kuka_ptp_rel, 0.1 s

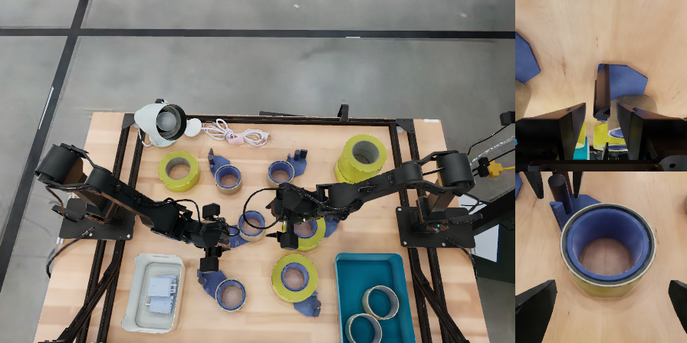R joints 3 106 53 6 0 1, -14 -8 68, -2 69 -72, 100 2 0, 79. L joints -16 92 37 -1 -11 -17, -73 116 43, 2 -57 -82, 100 5 -1, 36. Camera -305 20 1040, 42 1 -91, 2 -100 0

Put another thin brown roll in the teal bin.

R: GRIP(79.8)
L: PTP_REL {A1 -0.19, A2 0.02, A3 0.25, A4 -0.21, A5 -0.19, A6 -0.08}
L: GRIP(31.3)
